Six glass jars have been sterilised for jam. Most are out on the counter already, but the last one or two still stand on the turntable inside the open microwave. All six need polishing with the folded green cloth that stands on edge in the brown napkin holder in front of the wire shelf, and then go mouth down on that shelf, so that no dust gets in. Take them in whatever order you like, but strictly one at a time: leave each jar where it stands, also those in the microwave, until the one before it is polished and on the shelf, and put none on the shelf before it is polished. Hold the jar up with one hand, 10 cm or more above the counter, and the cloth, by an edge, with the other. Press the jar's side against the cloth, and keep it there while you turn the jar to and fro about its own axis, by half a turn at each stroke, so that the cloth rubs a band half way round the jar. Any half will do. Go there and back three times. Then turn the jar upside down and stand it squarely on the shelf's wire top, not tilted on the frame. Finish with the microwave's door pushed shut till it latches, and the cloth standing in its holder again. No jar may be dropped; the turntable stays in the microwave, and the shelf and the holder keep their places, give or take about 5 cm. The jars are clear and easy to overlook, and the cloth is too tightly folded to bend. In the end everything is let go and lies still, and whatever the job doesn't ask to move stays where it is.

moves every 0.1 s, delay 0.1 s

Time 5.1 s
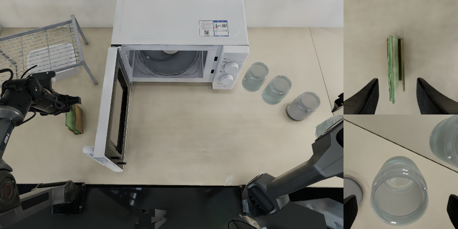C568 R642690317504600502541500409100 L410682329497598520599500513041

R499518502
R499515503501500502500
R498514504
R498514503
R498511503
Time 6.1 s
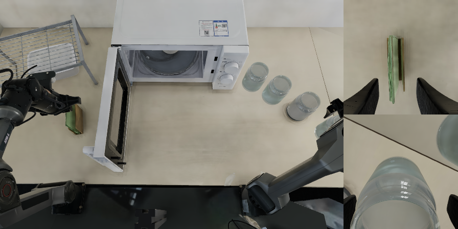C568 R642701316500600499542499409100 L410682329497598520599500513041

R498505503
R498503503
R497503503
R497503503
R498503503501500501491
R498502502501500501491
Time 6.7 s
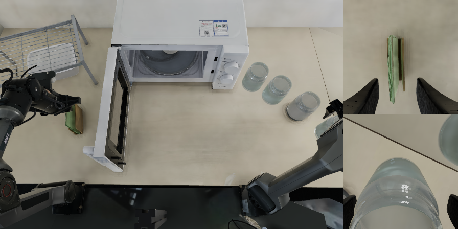C568 R642702317500600500542500409098 L410682329497598520599500513041

R498501502500500501495
hold
hold
hold
R500500500500500500460
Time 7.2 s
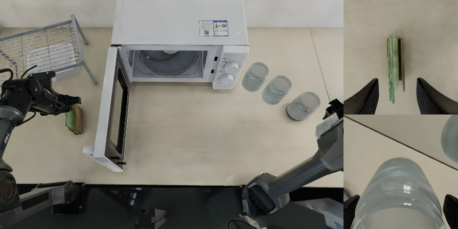C568 R642703317499600500541501409091 L410682329497598520599500513041

R500500500500500500460
R500500500500500500460
R500500500500500500460
R500500500500500500460
R500500500500500500460
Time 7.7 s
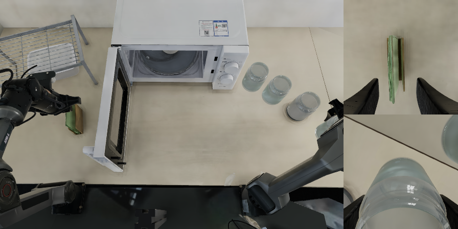C568 R642703317499600500541501409074 L410682329497598520599500513041

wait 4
R500487500 L498512503501499500500
R499474500 L496523506501497500500
R498463499502501499490 L496529507501497500500
R496455498504502498490 L497529506
R490451495507504496490 L498524504
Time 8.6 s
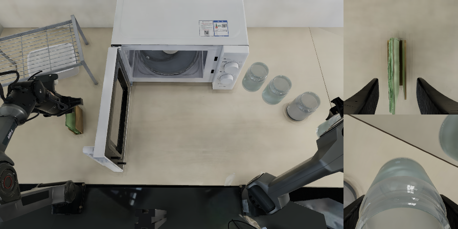C568 R641698317498600500541501409074 L410688331497598520599500515041

R485451492510506496490 L499519503
R485460491509507497490 L499514502
R479466492509507498490 L499512501
R473468493510507498490 L499511500
R471469495510506498490 L499510500
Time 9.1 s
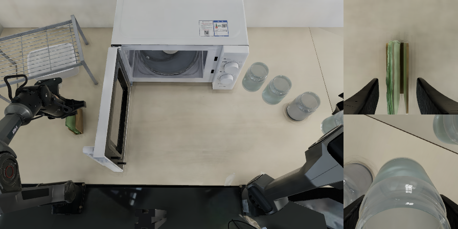C568 R635682315502599511536509407074 L409695331497598520599500515041

R469470499511506498490 L499507500501499500494
R466471504511505499490 L499504500501499500494
R466474506510505499490 L500503500
R464475510511504500490 L500503500500500500483
R461477511511504500490 L500503499500500500483
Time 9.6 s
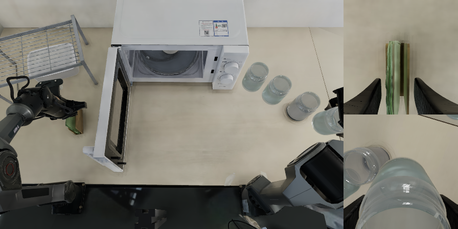C568 R622672314504597523529521406074 L409697332497598520599500516031

R463478511511503501490 L500502499500500500492
R462479511512503501490 L500501500501500500482
R462479512513503501490 L500501500500500500482
R463480512512503501490 L500500500500500500492
R463479513513503501490 L500500500500500500493
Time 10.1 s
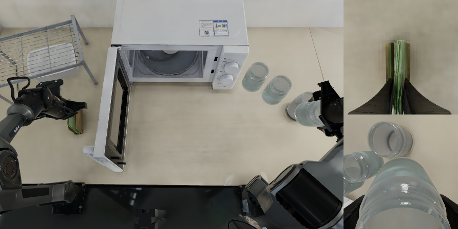C568 R605666318503594535525533409074 L409697331497598520599500516008

R463479514514503501490 L500500500500500500493
R464480513514502501490
R464479513514502502490 L500486500
R463478513515502503490 L500472499
R464478512515502504490 L500463499
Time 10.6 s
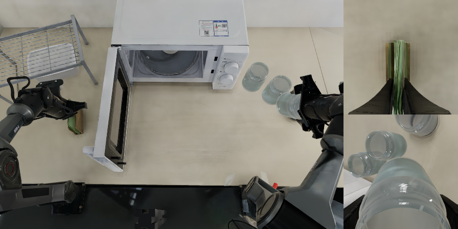C568 R589660322500588547521546414074 L409696332497598520599500516008

R463477512516501505490 L500456499
R462476511517501505490 L500455497
R464476510516501505490 L500457498
R465475509517500506490 L502455498504499498493
R465473508518500507490 L503454499507498496493
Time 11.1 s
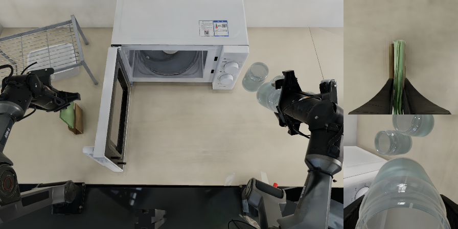C568 R573654325494579561517561423074 L409680332497598521599500516008

R469474507517499506490 L504457500508498496493
R470473507517499508490 L509456502510498493493
R471472506517499508490 L512455503512497492493
R473472505516499508490 L513456503513497491493
R474471503516498508490 L515455504514497491493
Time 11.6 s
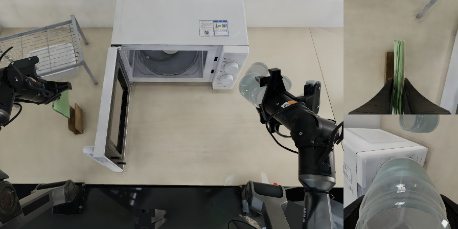C568 R559648327484566573512575435074 L411664334502594533597491520008

R476470502517498508490 L517454504514498490493
R478471502516498507490 L517456504514498490493
R479470502516497508490 L518455504514498489493
R480469501517497509490 L520454504514498489493
R481469500517497509490 L520455503514498489493
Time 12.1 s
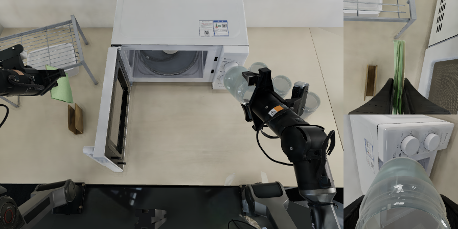C568 R548641327474553581506585447074 L416648337512586550595475521008

R479467499516496510490 L522455502514498488493
R480466498516496510490 L523454502514499487493
R483467498516496509490 L523456503513499488493
R483466497517496511490 L526456503513500487493
R481465496517495512490 L530457503514501485493
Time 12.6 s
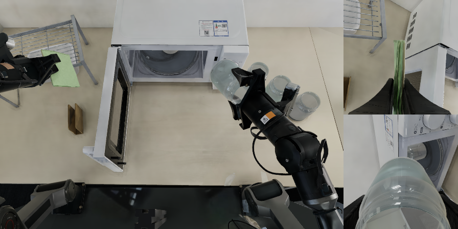C568 R539635326462537585498591459074 L423633339522574563589458519008

R484467496516496510490 L528462502513502487493
R483465495516495511490 L534466502513503485493
R482464493517494512490 L540469502514504483493
R485467493515495511490 L535475501512503485493
R485468492515494511490 L537482500510503485493
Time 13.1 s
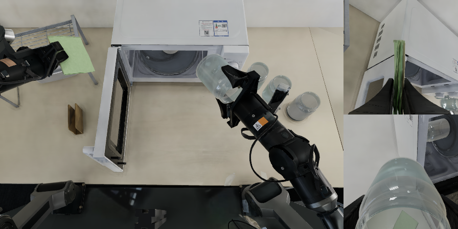C568 R530628324451520585488595471074 L435622340536558573579439510008

R484468490516494512490 L541487500509504484493
R486470491515494511490 L537489499508504485493
R486470490514494512490 L539490498508505484493
R486471489514494512490 L542491496508505483493
R486472489514494512490 L541492496508505483493
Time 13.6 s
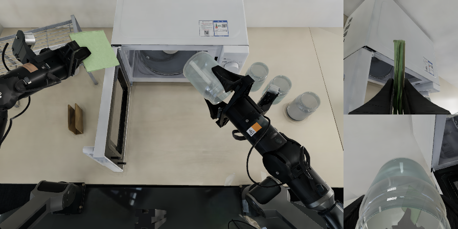C568 R522623322441504581480596481074 L450621341550544575566425501008

R489475490512495512490 L541493494507504483493
R492475491512495512490 L541494492506503484493
R493477491511496511490 L543495490506503484493
R495480494509497509490 L528493493505502488493
R496482494509497507490 L527495491504501489493
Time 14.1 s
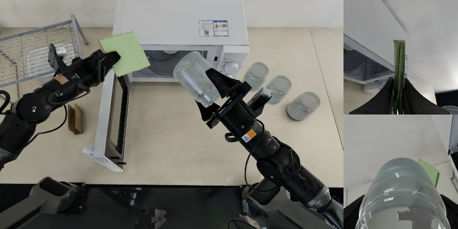C568 R517619318436488576469594488074 L467623338561528574549413492008

R496482494508497507490 L532498488502501489493
R495482493509497507490 L539501485501502487493
R497483494508498506490 L528501489501501490493
R498483494508498506490 L527502487501500492493
R498483494508498506490 L529504483500499492493
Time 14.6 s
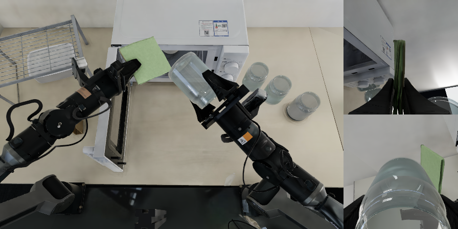C568 R515618317434482573464593491074 L480624333566517573536407490008

R498484495507498506490 L522503486499499494493
R497492496507498505490 L517507486498497496493
R496499497506499504490 L515508484498498497493
R496500497506499503490 L513507485499498498493
R497501498506500503490 L508504491
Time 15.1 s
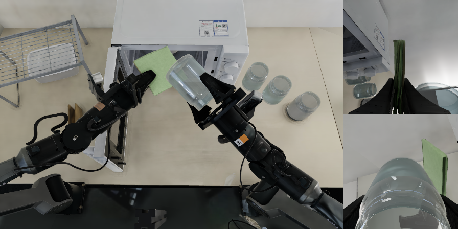C568 R513621316433479571462592492074 L489626327566513574528404493008

R498499499505501504490 L503501496
R499498499505501504490 L502499498
R500494499505501504490 L502499498
R501494499505501504490 L502499498
R500495499505501503490 L502498498
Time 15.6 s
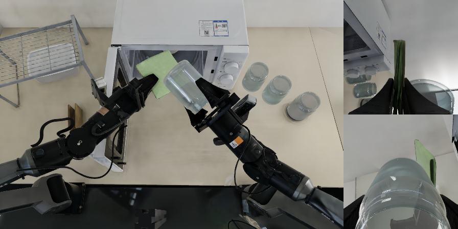C568 R512625317433477571461592493074 L489627326565514575527404494008

R499497500504500502490 L502498498
R499499500504500502490 L502498498
R498501500503500502490 L501498499
R498501499503500501490 L501498499
L501497499
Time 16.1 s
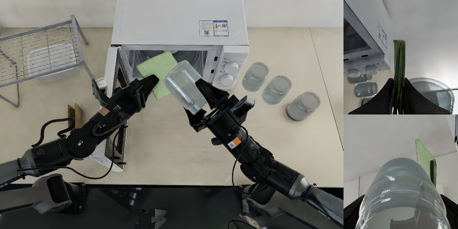C568 R511626317434474570459591495074 L490628325565514575528404494008

L501497499
L500497500
L500498500
L500498500
L500498500
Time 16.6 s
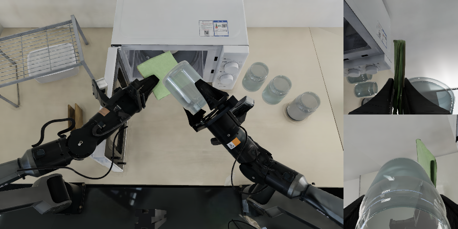C568 R511626317434473570459591496074 L490628325565514575528404493008

L500498500
hold
R500499500511504489490 L500497500
R500499500522509478490 L501496500
R501499500535514464490 L501497500
R500500500543518455490 L500497500
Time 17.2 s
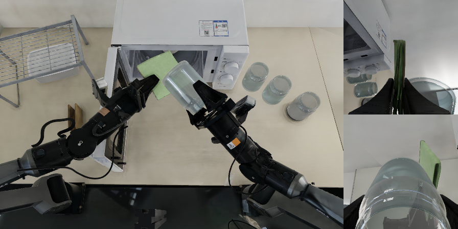C568 R511625316434472570472595512074 L490627325565514575528404493008

R500502501547520450490 L500499500
R500502501549521448490
R501502502549521448490
R500502501549521447490
R500502501549521448490
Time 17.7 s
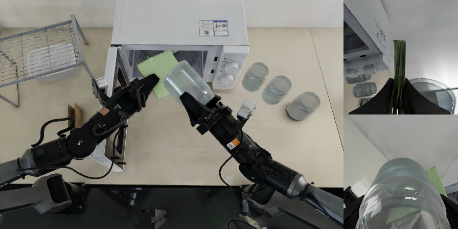C568 R511624316433473569543562566074 L490627325565513575528404493008

R500503501549521447490
R501502502549521448490
R501502502549521448490
R501503502549521447490
R501502502549521448490
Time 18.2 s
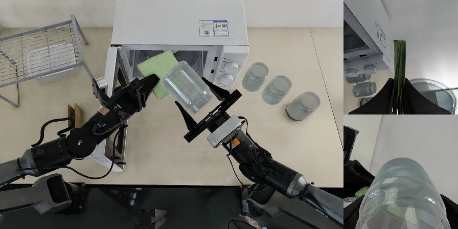C568 R510624315433474569574467559074 L490627325565514575528404493008

R501503502549522448490
R501502502549522448490
R501502502543520453490
R502503502537517459490
R502502502511506486490
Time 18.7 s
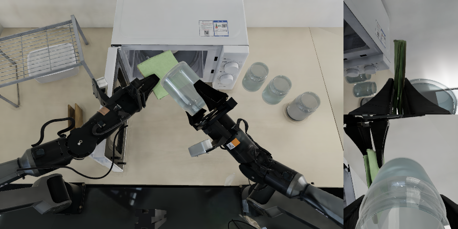C568 R509625315434474570531405494074 L490627325565514575528404493008

R501502502488496510490
R502503503467488532490
R501502502456483543490
R501502502451480549490
R501501501449479551490
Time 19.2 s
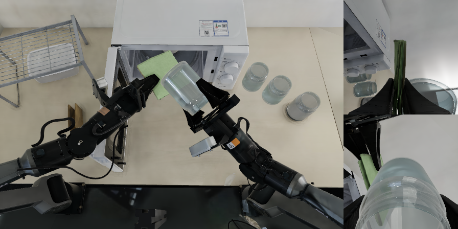C568 R510625315434474570552417518074 L490627325565514575528404493008

R501502501448479552490
R501501501449480551490
R500501501449480551490
R500501501449479551490
R500501500449479552490
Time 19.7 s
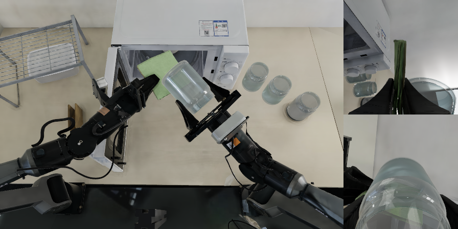C568 R511624316434474570572501569074 L490627325565514575528404494008

R500501500449479552490
R499500499451479551490
R499501499450479551490
R499501499450479551490
R499501500450479551490
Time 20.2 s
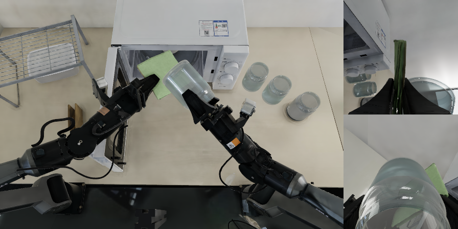C568 R511625317434472570519584551074 L490627325565514575528404493008

R499501500455481545490
R500501500460483540490
R499501500485494513490
R499501499508503489490
R499501499531512466490
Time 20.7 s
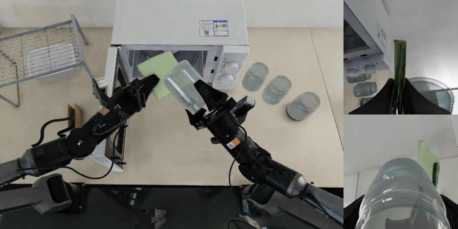C568 R511625317434472570466594506074 L490627325565514575528404493008

R500501500541517455490
R500502500547520449490
R500502501549521448490
R501501500549521448490
R501502501549521448490
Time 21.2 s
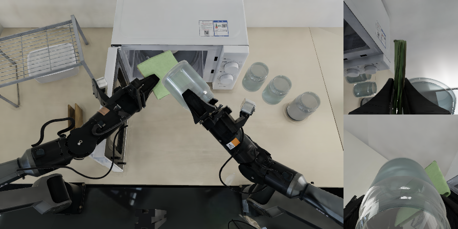C568 R511625316433473569530576558074 L490627325565514575528404493008

R501501501549521448490
R500502501549521447490
R501502501549521447490
R501502501549521447490
R501502502549521447490
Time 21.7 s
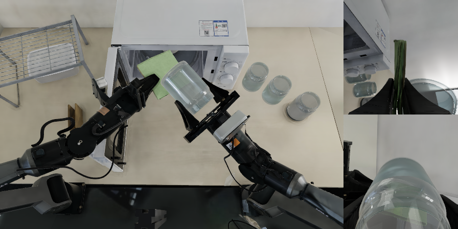C568 R510624315433474569574486566074 L490627325565514575528404493008

R501502502549521448490
R502502502549521448490
R502502502548521448490
R502502502543519453490
R502503502538518459490
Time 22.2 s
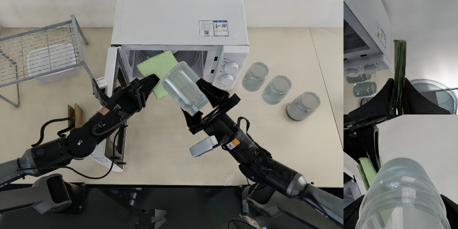C568 R509625315433474570544411508074 L490627325565514575528404493008

R502502503512507485490
R502503502489497509490
R502502502466488532490
R501502502455482544490
R501502502450480549490
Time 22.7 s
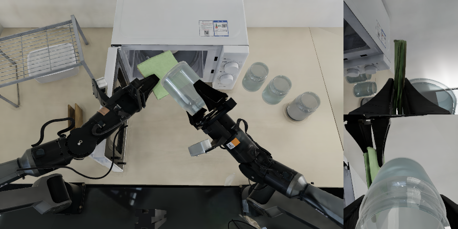C568 R510625315434474571541409504074 L490627325565514575528404494008

R501501501449479551490
R500501500450479551490
R500501500450479551490
R500501500450479551490
R500501500449479551490
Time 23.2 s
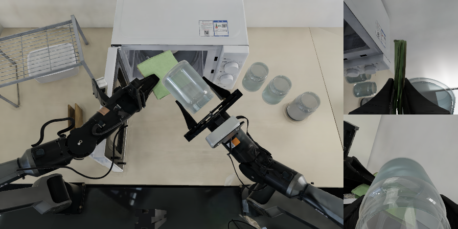C568 R510624316433474570575481564074 L490627325565514575528404493008

R500501500449479551490
R500502500449479551490
R500501500449479551490
R499501499449479551490
R499501499449479551490
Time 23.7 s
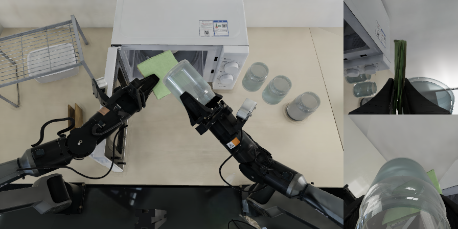C568 R511625317434473570533573560074 L490627325565514575528404493008

R499501499450479551490
R499501499455481545490
R500501500461484540490
R499501499475489525490
R499501499487494512490
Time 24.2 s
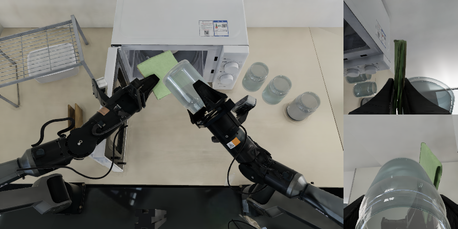C568 R511625317434472570466594505074 L490627325565514575528404493008

R500501499495498504490
hold
hold
hold
R499501500510504488490 L501499499
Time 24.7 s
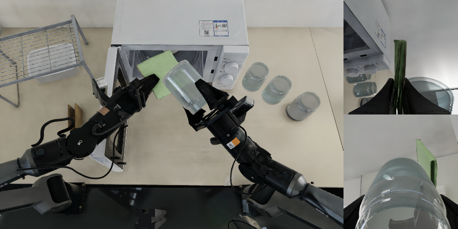C568 R511626317435472570459591498074 L490627325565514575528404493008

R499501500520508477490
R500502500534514463490
R500502501543518454490
R500503501548521448490 L501498499
R501502502549522447490
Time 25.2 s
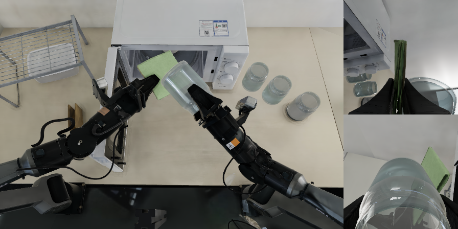C568 R510625316433472569498593536074 L490627325565514574528404493008

R501502502550522447490
R501502502549522448490
R502502502549521448490
R501502502549521448490
R501503502549522448490
